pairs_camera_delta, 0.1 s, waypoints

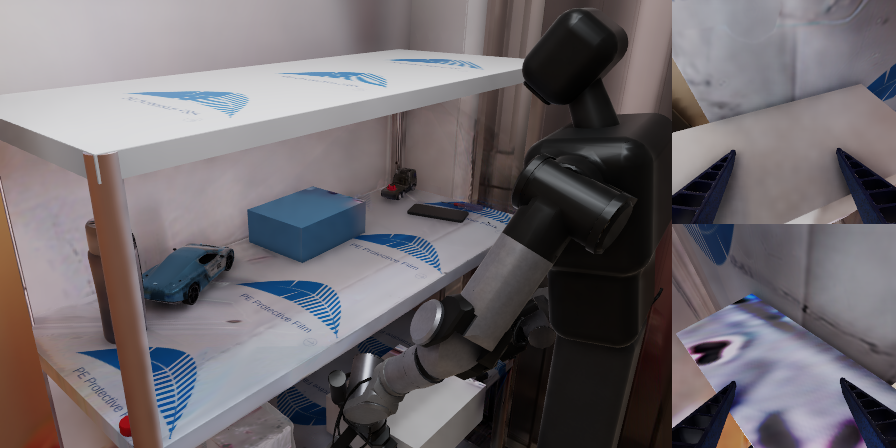R 286 412 1531, -78 53 33, 51 85 -17, 93. L 72 493 1322, 2 64 77, -70 -54 47, 92. Camera 1027, 0 -93 -38

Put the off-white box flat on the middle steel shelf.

R: position x=-11 y=+8 z=-9 rotation rx=-0.4 ry=-1.3 rz=+1.1 grip=-1 | L: position x=+9 y=+6 z=+11 rotation rx=+0.7 ry=+0.7 rz=-0.7 grip=-1
